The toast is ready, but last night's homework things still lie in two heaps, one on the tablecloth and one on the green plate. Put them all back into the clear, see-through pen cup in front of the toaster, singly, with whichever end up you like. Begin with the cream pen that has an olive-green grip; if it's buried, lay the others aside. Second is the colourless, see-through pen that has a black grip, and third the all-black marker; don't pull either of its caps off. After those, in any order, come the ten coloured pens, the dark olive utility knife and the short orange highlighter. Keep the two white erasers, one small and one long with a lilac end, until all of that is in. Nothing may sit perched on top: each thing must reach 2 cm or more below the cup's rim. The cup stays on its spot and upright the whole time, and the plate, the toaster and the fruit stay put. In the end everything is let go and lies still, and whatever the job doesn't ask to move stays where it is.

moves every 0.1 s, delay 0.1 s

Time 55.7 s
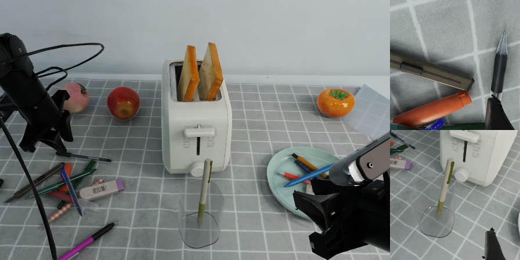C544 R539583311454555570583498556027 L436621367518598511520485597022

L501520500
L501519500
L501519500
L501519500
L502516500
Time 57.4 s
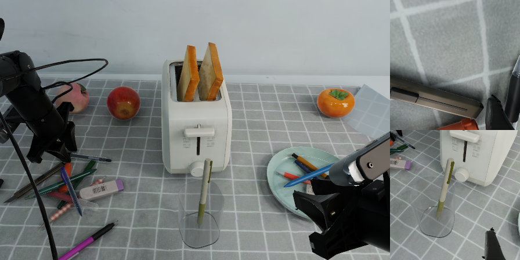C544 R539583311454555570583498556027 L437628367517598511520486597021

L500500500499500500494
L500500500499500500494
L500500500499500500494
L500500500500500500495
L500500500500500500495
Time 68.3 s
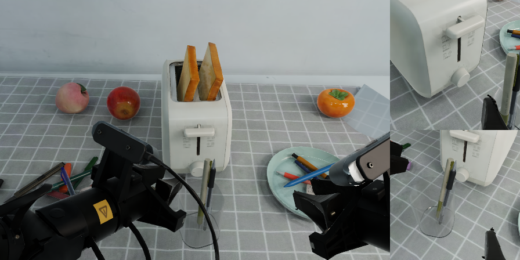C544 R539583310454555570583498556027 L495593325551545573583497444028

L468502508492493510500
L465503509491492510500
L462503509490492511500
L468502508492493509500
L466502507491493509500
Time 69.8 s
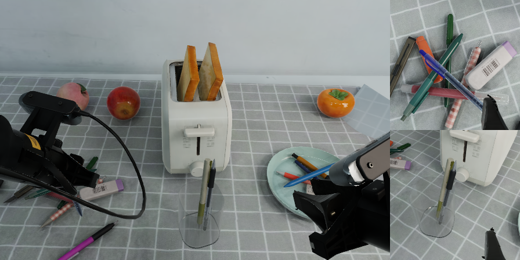C544 R539583310454555570583498556027 L454602332509586551596505474028

L467506504487493505500
L465506504486493504500
L461507504484493504500
L466505503486494503500
L464506502485494502500
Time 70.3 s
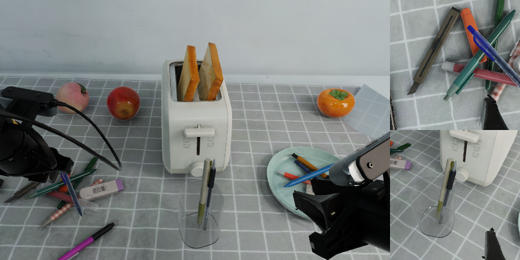C544 R539583310454555570583498556027 L440605334500594534599506484028

L461506503484493502500
L466505503486495502500
L468505501486495501500
L470504500486495500500
L471503500487496500500
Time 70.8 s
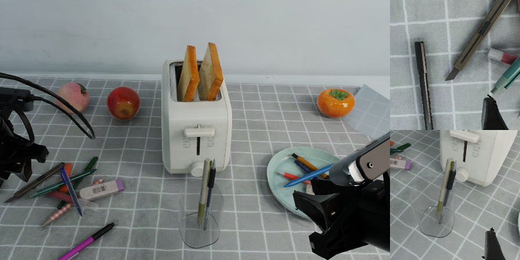C544 R539583310454555570583498556027 L427608336497598517600505493028

L474502499489496500500
L479501499491498500500
L482501498492498500500
L484500498493499500500
L486499498493499500500
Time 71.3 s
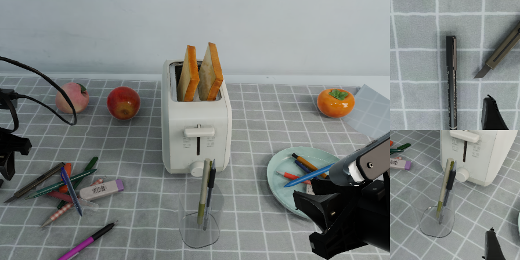C544 R539583310454555570583498556027 L419611338497600506600503498028

L487498498494499500500
L488498497494499499500
L487499497495499499500
L490498497495500500500
L493498497497501500500
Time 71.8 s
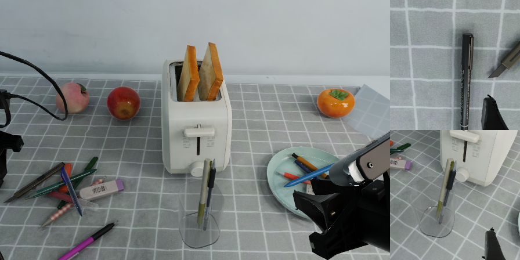C544 R539583310454555570583498556027 L415611338498600500600502501028

L496497496
L496496496
L496497496
L496497496
L497497497
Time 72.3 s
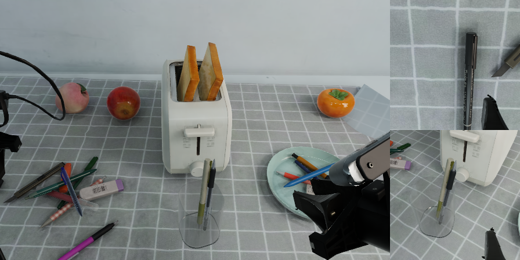C544 R539583310454555570583498556027 L414612338498600498600502500028

L498497499
L499498500
hold
hold
hold
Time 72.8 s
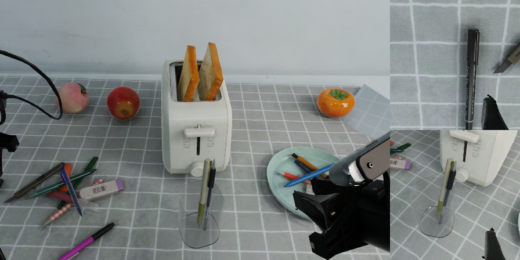C544 R539583310454555570583498556027 L414611338498600497600502500028

L493510501497500500500
L485521501495500500500
L484530500494500500500
L488532498494500500500
L493528499496500500500
L495522501498500499500
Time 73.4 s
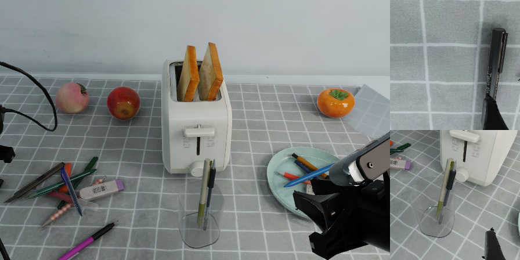C544 R539583310454555570583498556027 L409619337499599490600501500028

L497518501499500499500
L498516501
L500514501500500500500
L501514500
L501515499499500500500
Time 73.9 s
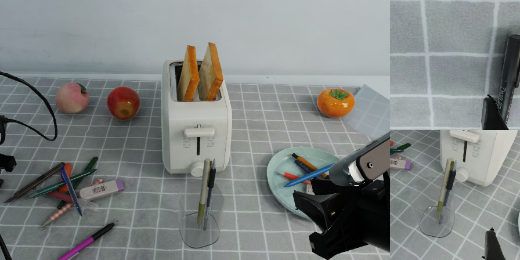C544 R539583310454555570583498556027 L408624336499599488600501500028

L501515499
L501515498498500499500
L502512499
L501509499
L501506500
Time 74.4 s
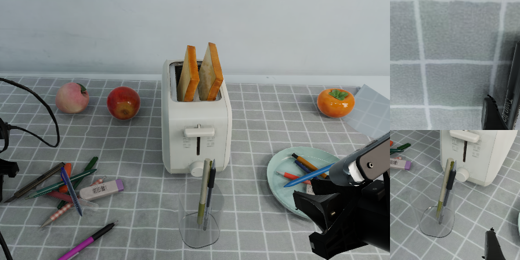C544 R539583310454555570583498556027 L408628336500599486600500499028

L501505500
L501504500
L501504500
L501504500
L501504499
L501503499
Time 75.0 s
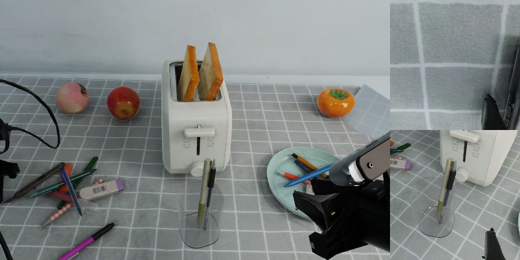C544 R539583310454555570583498556027 L408629336500599486600500499028

L501502499
L501502499
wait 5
L500501499500500500495
L500501499500500500495
L500501500500500500494
L499501500500500500494
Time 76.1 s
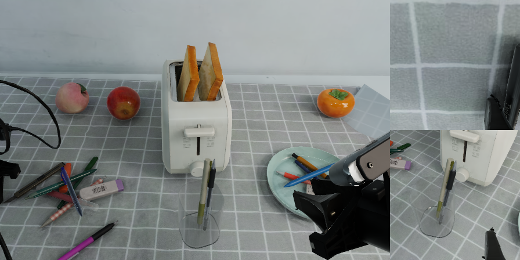C544 R539583310454555570583498556027 L409629336500599487600500500023

L499501500500500501494
L498501499499500501494
L498501500499500501494
L498501500500500501495
L498501499500500500495
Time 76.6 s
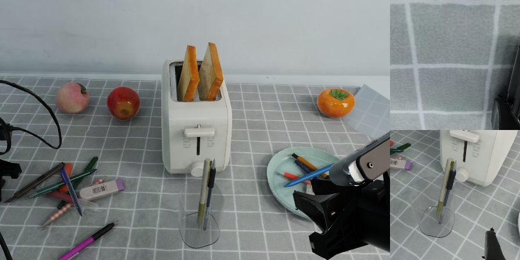C544 R539583310454555570583498556027 L409629336500599487600500499012

L497501499499500500495
L498501499499500500495
L498501499500500501495
L498501499500500501495
L498501499499500500507
L498487500501500501500
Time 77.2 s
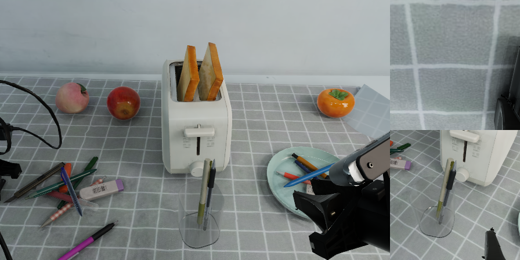C544 R539583310454555570583498556027 L409629336500599487600500499009

L498474500
L508459499507501502500
L519445500512503503500
L531447501517505503500
L540458503520507502500
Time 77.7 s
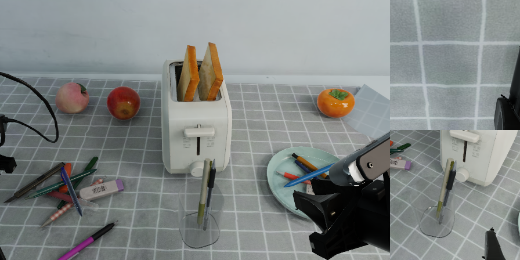C544 R539583310454555570583498556027 L411620335497600492600502497009

L538470504518507502500
L539472505519507501500
L541471504520507500500
L537472505519506499500
L538471505519506498500
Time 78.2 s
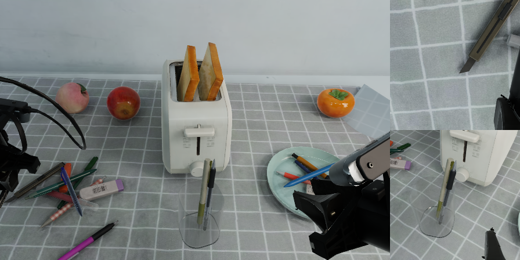C544 R539583310454555570583498556027 L426612334495599513599507487009

L540470504520507497500
L537471504518506497500
L539470504519506496500
L542469503520507495500
L538471503518506495500
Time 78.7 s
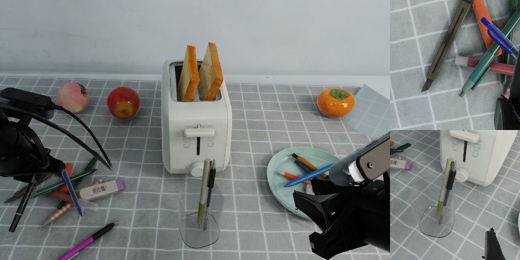C544 R539583310454555570583498556027 L439606334498594534597510478009

L539470503518507494500
L541469503519507493500
L537470502517507493500
L540469502518507491500
L542467502518507490500
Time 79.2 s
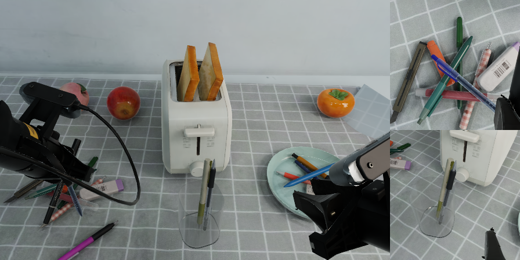C544 R539583310454555570583498556027 L454599334508585552594510469009

L539469501517506491500
L540468501517507489500
L541467500517507488500
L537468501516507490500
L539466500517507489500
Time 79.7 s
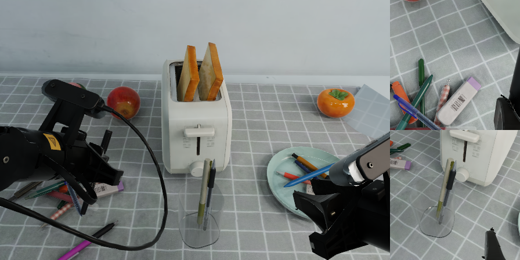C544 R539583310454555570583498556027 L468593333522573565592508461009

L542465499517507487500
L538467499516507488500
L539465499515507486500
L541464499515507485500
L537466499514506485500
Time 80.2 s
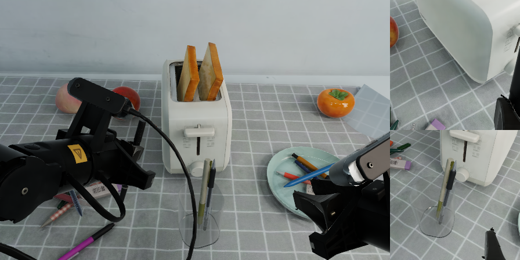C544 R539583310454555570583498556027 L483587333536557574588505452009

L536468498513507486500
L534472498512507487500
L533473497511507488500
L528475498509505489500
L523477498508504490500
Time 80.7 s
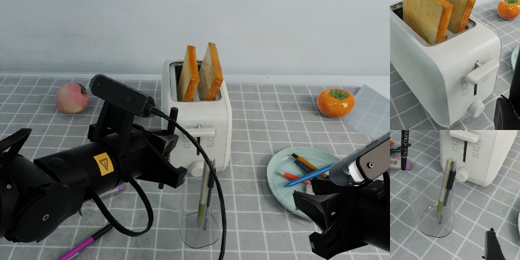C544 R539583310454555570583498556027 L496580333550540577583501445009

L519478498507503491500
L516479499506502492500
L514481499505502493500
L512482499504502493500
L512481499504502493500
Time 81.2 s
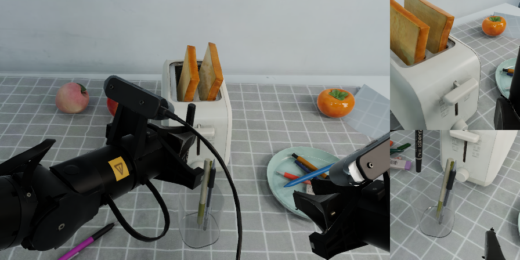C544 R539583310454555570583498556027 L502578332556532576581499441009

L513480499504502493500
L512480499505502494500
L509480500504501494500
L507481500504501495500
L506482500503500496500
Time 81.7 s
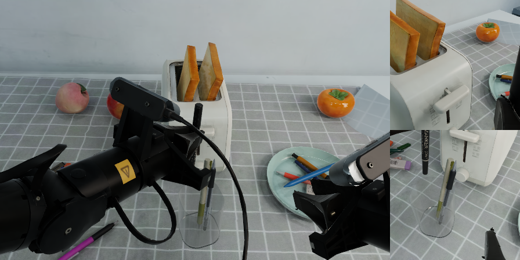C544 R539583310454555570583498556027 L504577332558529576580498440009

L505482500503500496500
L505482500503500496500
L503484501503500496500
L502486501502500497500
L501490501
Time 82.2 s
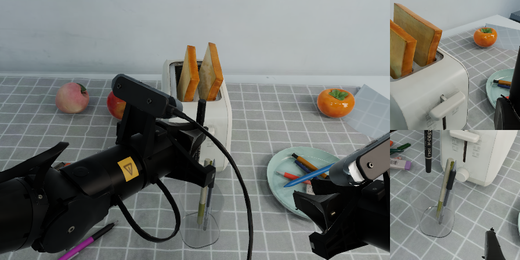C544 R539583310454555570583498556027 L506575332559527576580497440009

L500494500
hold
hold
hold
hold
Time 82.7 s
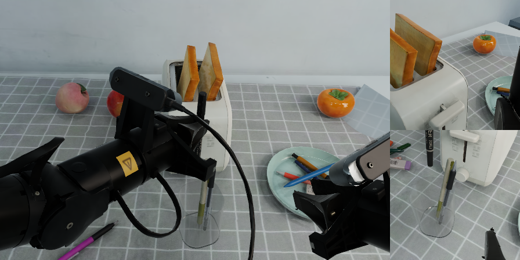C544 R539583310454555570583498556027 L506573332559525577580497440009

hold
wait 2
L500511498501501500500
L500521497
L500533496
L500541496
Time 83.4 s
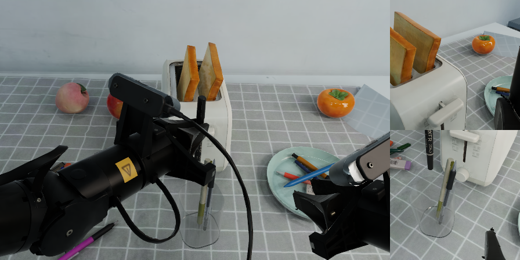C544 R539583310454555570583498556027 L506575332560524577579496439009

L500544496
L499542497
L498529498
L498525498
L498523498
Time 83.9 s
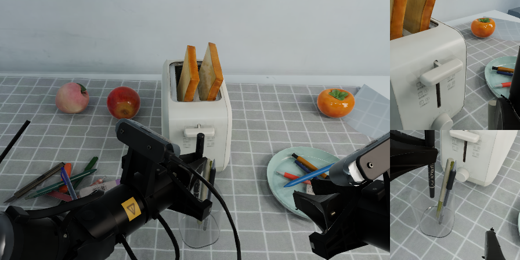C544 R539583310454555570583498556027 L506589330561524576579495439009

L498525498
L498522498
L498519498
L498516498
L498515499
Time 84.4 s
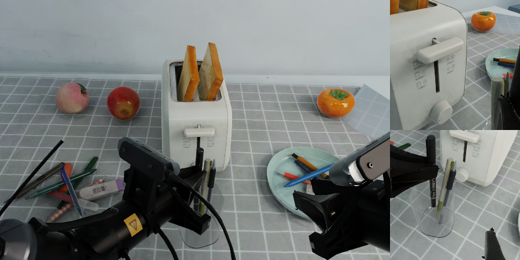C544 R539583310454555570583498556027 L506596330561524576579495438009

L497515499
L497515498
L497515498
L497513498
L497509499
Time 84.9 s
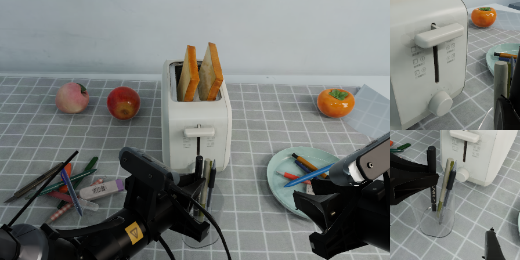C544 R539583310454555570583498556027 L506600329561523576579495438009

L497507499
L498506499
L498506499
L498506499
L498505499
